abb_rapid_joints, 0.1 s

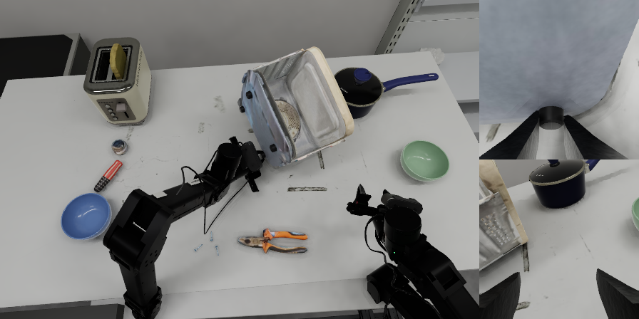R joints 26 25 29 -34 28 29, 221 -294 138, 91 -11 -41, -22 -95 -22, 66. L joints -37 106 58 22 11 42, 390 -25 54, 55 -69 -47, -81 -33 -48, 20. Camera -41 53 857, 47 -2 -88, -7 -100 -2
T_ROB_R: MoveAbsJ [26.0,24.8,29.1,-34.5,28.0,28.7], vmax, fine, tool0;
T_ROB_R: g_MoveTo 65.5;
T_ROB_L: MoveAbsJ [-37.2,106.2,57.9,22.3,11.0,42.0], vmax, fine, tool0;
T_ROB_L: g_MoveTo 20.5;

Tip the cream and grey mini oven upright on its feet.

T_ROB_R: MoveAbsJ [27.5,26.4,31.5,-35.9,28.9,30.8], vmax, fine, tool0;
T_ROB_R: g_MoveTo 64.7;
T_ROB_L: MoveAbsJ [-37.7,107.6,59.4,23.3,9.8,41.7], vmax, fine, tool0;
T_ROB_L: g_MoveTo 0.0;
